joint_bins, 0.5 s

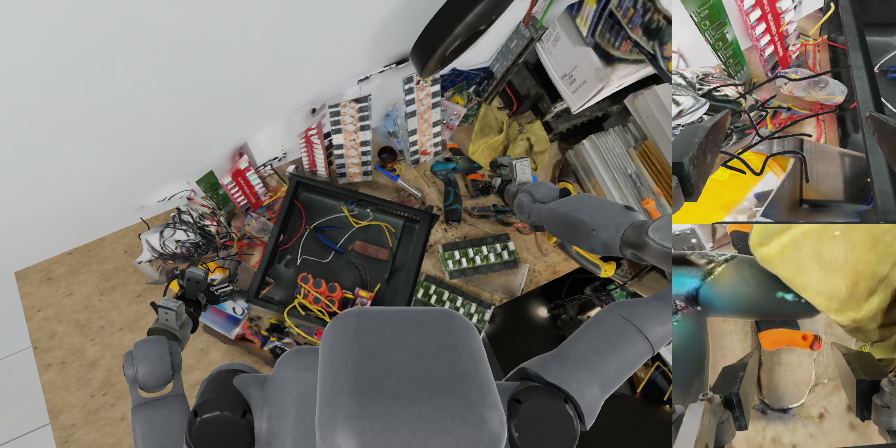R joints -143 -39 64 86 111 -4 7, 588 -318 36, 55 17 -82, 30 -95 0, 52. L joints 115 -74 -72 -136 -21 30 36, 298 338 183, 80 -20 -57, -25 -97 -2, 88. Camera 38 56 1267, 31 2 -95, 3 -100 -1

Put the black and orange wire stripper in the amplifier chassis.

121 122 130 120 131 130 126 151 128 128 128 128 128 128 128 255
